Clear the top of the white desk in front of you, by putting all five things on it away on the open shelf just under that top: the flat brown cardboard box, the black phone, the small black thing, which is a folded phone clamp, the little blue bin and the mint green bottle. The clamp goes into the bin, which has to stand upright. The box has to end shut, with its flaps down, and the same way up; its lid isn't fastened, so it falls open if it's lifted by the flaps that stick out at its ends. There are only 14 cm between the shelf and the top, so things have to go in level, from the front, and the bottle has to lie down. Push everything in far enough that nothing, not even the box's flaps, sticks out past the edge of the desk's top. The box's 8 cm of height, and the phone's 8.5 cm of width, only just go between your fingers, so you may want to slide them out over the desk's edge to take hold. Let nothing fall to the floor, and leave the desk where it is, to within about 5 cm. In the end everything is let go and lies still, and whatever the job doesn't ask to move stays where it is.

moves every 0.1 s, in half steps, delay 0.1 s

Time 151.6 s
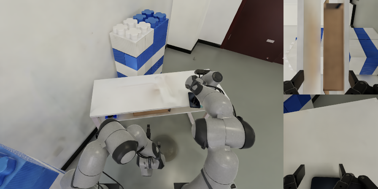C550 R609716455497582557600508494071e577630311 L509762384505500600500600500088e469648311

R496486394502514537500
R490486388505512540500
R486490403502510535500
R488486398504510536500
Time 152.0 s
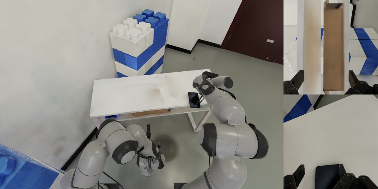C550 R611712445489578561596525485071e580625301 L509762384506500600500600500088e469648311

R487484402504508536500
R486486403504508536500
R484492420501504526500
R485494429500504523500
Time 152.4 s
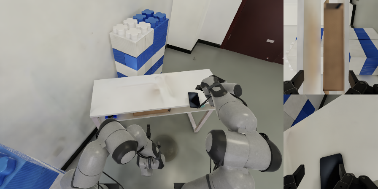C550 R612709436482574565590539481071e583622293 L509762384506500600500600500088e469648311

R485496437501504522500
R485500441501504522500
R488502445500502519500
R489502447500502517500
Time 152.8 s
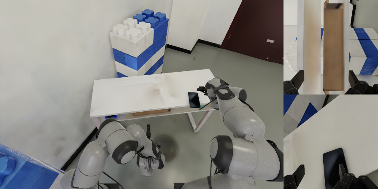C550 R612707430477570567585548479071e584620286 L509762384506500600500600500088e469648311

R488502451498502516500
R487502453499500515500
R489502454499500515500
R490502458499500515500
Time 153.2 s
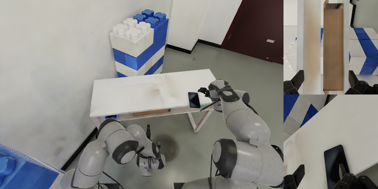C550 R612706426475568569582552478071e585619282 L509762384506500600500600500088e469648311

R490504462498500512500
R488508468498498510500
R487510472497498508500
R485510476497498508500
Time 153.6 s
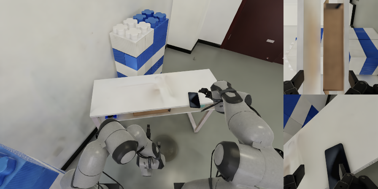C550 R612705424474567569581555478071e585619280 L509762384506500600500600500088e469648311

R487510476497498508500
R490508480498498506500
R492504487
R494500494
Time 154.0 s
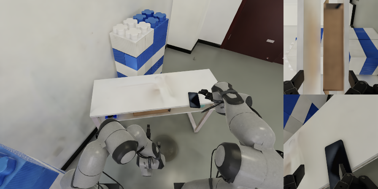C550 R612706422472567569579557478071e585619278 L509762384506500600500600500088e469648311

R494500500
R497500503
hold
R503502503
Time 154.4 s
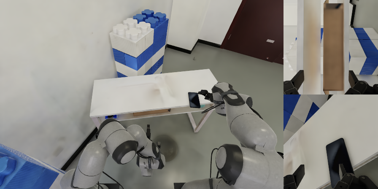C550 R610706421471567568579557478071e586619277 L509762384506500600500600500088e469648311

R505502504
R505502504
R503502503
R503502503
R503502503
R503502503
R503502503
R503502503
R503502503
R503502503
R503500503
R503500503
R503498503
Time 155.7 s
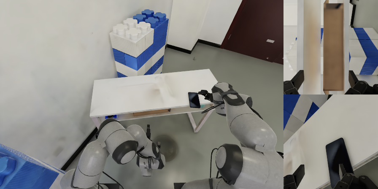C550 R611706421471567568579557478071e586619277 L509762384506500600500600500088e469648311

R501498503
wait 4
R500506489502506507500
R498510476505510515500
R497520454509516527500
R495528430513522535500
R493528414515524540500
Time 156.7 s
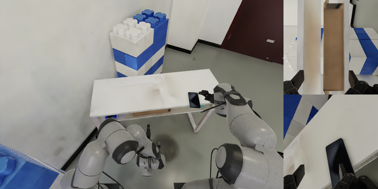C550 R612708420470563572573563475071e586619277 L509762384506500600500600500088e469648311

R488522404517524542500
R482518404518524545500
R476514406520524545500
R471518415523522547491
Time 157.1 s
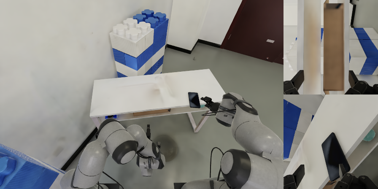C550 R614714410471552580555578470071e588618271 L509762384506500600500600500088e469648311

R470522425526522546491
R470530442529522544494
R471536456529522543500
R475542470528522540500
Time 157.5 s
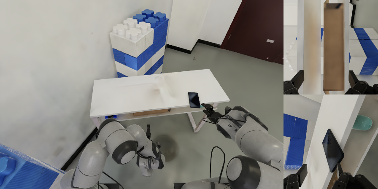C550 R612719402473536589533590473062e590619266 L509762384506500600500600500088e469648311

R479544482524520534500
R483544489520516526500
R485532495515510518500
R488528498512508515500
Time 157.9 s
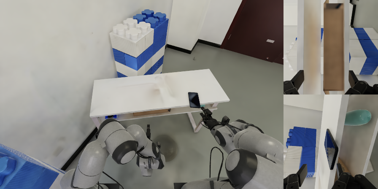C550 R610725399478521595516597482062e591619271 L509762384506500600500600500088e469648311

R490522498512508515500
R489518496512508515500
R488520493510508514500
R488520493510506512500
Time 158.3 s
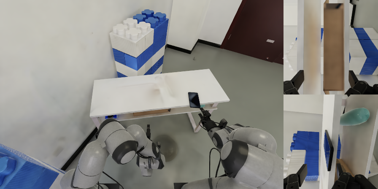C550 R610729400481516597509599486062e590619279 L509762384506500600500600500088e469648311

R488518493510506512500
R490516492510506512500
R490512492507504509500
R491506490506502506500
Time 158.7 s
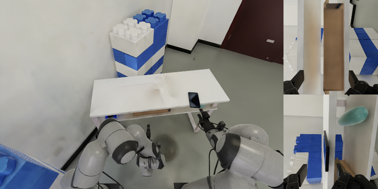C550 R609731400483511598504599489062e589620285 L509762384506500600500600500088e469648311

R493498491504502506500
R493494491504502506500
R493492491505500504500
R491492490
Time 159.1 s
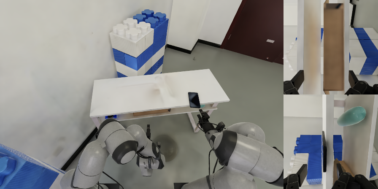C550 R609733400484511598503599490062e588621287 L509762384506500600500600500088e469648311

R491494490
R492496493
R495496496
R496494499
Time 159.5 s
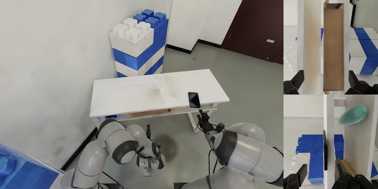C550 R608732399484509598502600491062e588621287 L509762384506500600500600500088e469648311

R498494499
R500494500
R500496500
hold
hold
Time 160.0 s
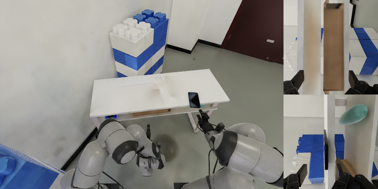C550 R608732399484508598502600492062e588621287 L509762384506500600500600500088e469648311

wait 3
R498506516504504501491
R496512535510506502491
R492518550514506503494
R488530562512504502500
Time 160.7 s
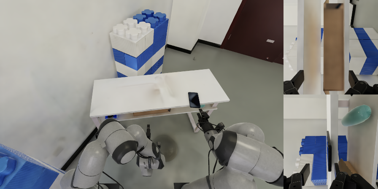C550 R608730401486504599500600496053e587621289 L509762384506500600500600500088e469648311

R489536571
R491534578
R492528580
R493522578
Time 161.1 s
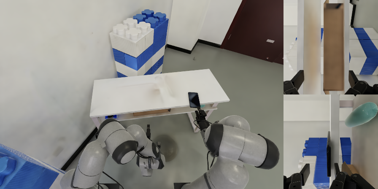C550 R606731408488499599501600501053e584624299 L509762384506500600500600500088e469648311

R494520568
R496522558
R498522542494498504500
R499524532494500504500e501514528
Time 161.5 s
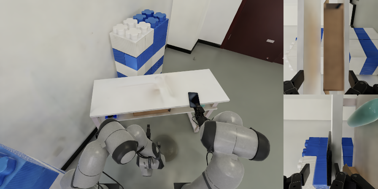C550 R606731415488498599502600502053e582626304 L509762384506500600500600500088e469648311

R500522523494500504460
R501520520496500505460
R505520517497500503460
R507520515495500502461
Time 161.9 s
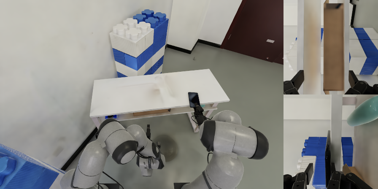C550 R605732417487499599501600502035e582627305 L509762384506500600500600500088e469648311

R505516515497500503470
R503510514497500503480
R501504509499500502489
R499502504499500502489
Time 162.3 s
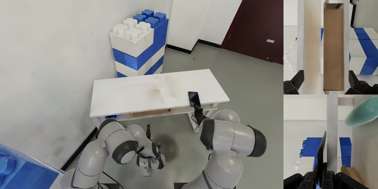C550 R606734419487500599501600500011e582628307 L509762384506500600500600500088e469648311

R499502497499500502489
R499500496
R499500496
R499500496
